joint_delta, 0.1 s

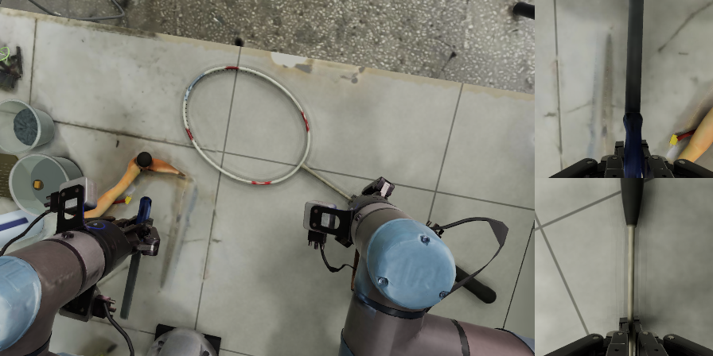R joints 89 -83 134 -141 -90 -66, 400 -74 19, 1 1 -100, -91 41 0, 7. L joints 83 -109 142 -123 -90 -3, 303 297 86, 0 0 -100, 5 100 0, 19. Camera 500 55 642, -13 6 -99, 18 -98 -9

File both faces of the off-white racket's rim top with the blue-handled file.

R500500500500500500493 L506528474498500449482
